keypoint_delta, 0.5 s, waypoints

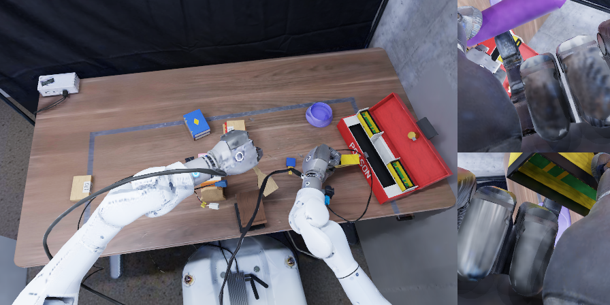R 338 921 413, 83 51 24, 8 31 -95, 27, tips -52 -147 238, -49 -184 239, -25 -147 137, -3 -149 134, 15 -155 126. L 42 735 352, 3 76 65, 77 -43 47, 13, tips -66 156 224, -70 181 226, -35 153 129, -16 156 127, 5 164 120. Camera 1038, 0 90 44, 100 0 0

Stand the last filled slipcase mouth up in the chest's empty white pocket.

R527479511496527461485513514i500500500 L545528517492524469515512477t500499500i500500500
